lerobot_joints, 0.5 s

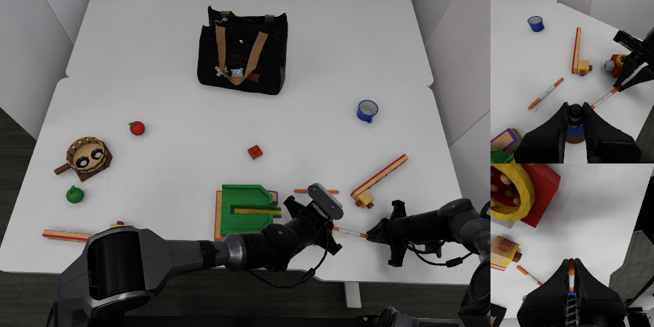R joints -29 88 -32 33 49 52, 206 -308 59, 9 41 -91, -97 22 0, 7. L joints -73 116 -79 64 23 -77, 232 -181 127, 49 -55 -67, -75 -66 0, 16. Camera -3 -9 848, 44 1 -90, 3 -100 0
{"right_j1.pos": -29.0, "right_j2.pos": 88.4, "right_j3.pos": -32.1, "right_j4.pos": 32.8, "right_j5.pos": 48.7, "right_j6.pos": 51.9, "right_grip.pos": 7, "left_j1.pos": -73.4, "left_j2.pos": 115.9, "left_j3.pos": -79.2, "left_j4.pos": 64.1, "left_j5.pos": 22.6, "left_j6.pos": -76.8, "left_grip.pos": 16}

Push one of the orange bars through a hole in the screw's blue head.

{"right_j1.pos": -24.4, "right_j2.pos": 87.4, "right_j3.pos": -30.9, "right_j4.pos": 35.0, "right_j5.pos": 46.4, "right_j6.pos": 55.4, "right_grip.pos": 0, "left_j1.pos": -73.4, "left_j2.pos": 117.9, "left_j3.pos": -78.6, "left_j4.pos": 61.9, "left_j5.pos": 23.8, "left_j6.pos": -75.3, "left_grip.pos": 0}
